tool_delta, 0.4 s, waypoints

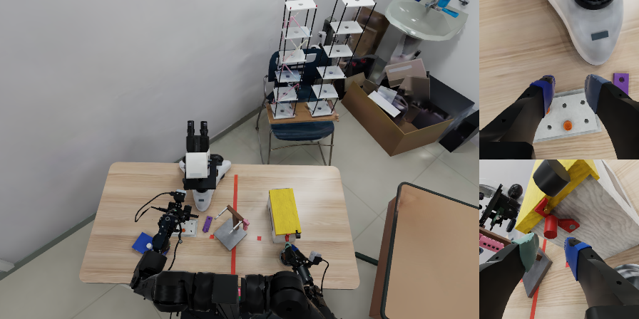R 212 1192 322, -28 18 94, 69 72 6, 25. L -235 1185 490, 11 76 64, 98 4 -21, 28. Camera 1325, 1 85 52, 100 -1 0

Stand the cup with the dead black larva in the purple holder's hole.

R500500500500500500501 L415463532482452523499
